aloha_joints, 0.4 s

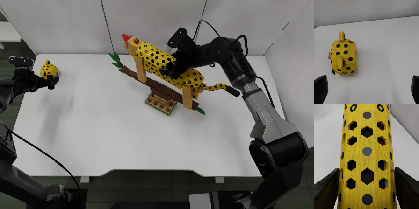R joints 22 108 -106 27 62 -41, 419 -42 301, 32 59 -74, 85 -52 -5, 62. L joints 28 105 -67 -61 28 83, 455 451 148, 71 -7 -70, -10 -99 0, 98. Camera 4 -2 856, 43 -1 -90, 2 -100 2
[0.492, 1.841, -1.177, -1.069, 0.488, 1.451, 0.99, 0.377, 1.891, -1.858, 0.475, 1.083, -0.714, 0.63]

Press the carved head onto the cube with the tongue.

[0.549, 1.941, -1.256, -1.119, 0.457, 1.501, 1.00, 0.394, 1.933, -1.889, 0.423, 1.093, -0.735, 0.21]
